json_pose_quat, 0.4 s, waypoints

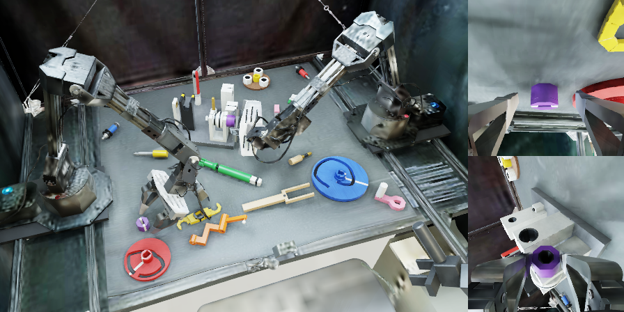R 87 -10 91, 87 14 -48, -50 26 -83, 34. L -130 286 21, -15 61 -78, -97 -24 0, 60. Camera -712 228 864, 64 -19 -74, -29 -96 0
{"right": {"position": [0.087, -0.010, 0.091], "rotation": [0.439, -0.550, 0.661, -0.262], "gripper": 0.034}, "left": {"position": [-0.130, 0.286, 0.021], "rotation": [0.202, -0.743, 0.582, 0.262], "gripper": 0.060}}

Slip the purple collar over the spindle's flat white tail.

{"right": {"gripper": 0.026}, "left": {"position": [-0.132, 0.293, 0.011], "rotation": [0.203, -0.743, 0.581, 0.263]}}
